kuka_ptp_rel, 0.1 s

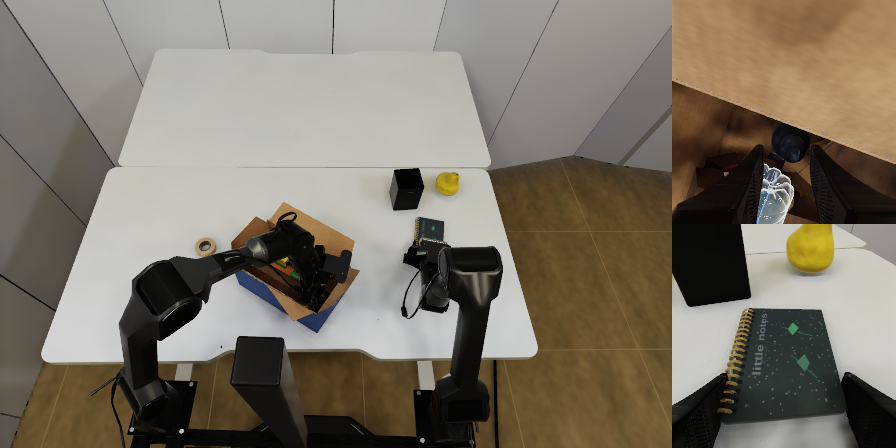R joints 3 128 -35 13 -62 -2, 432 -316 10, 90 -12 -42, -14 -99 0, 76. L joints -48 112 -82 -12 56 58, 254 -26 97, -4 -26 -97, -99 16 0, 31. Camera -144 -48 997, 54 0 -84, 4 -100 3

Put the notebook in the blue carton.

R: PTP_REL {A1 0.05, A2 -2.68, A3 0.09, A4 0.81, A5 3.21, A6 -1.33}
R: GRIP(68.7)
L: GRIP(32.6)
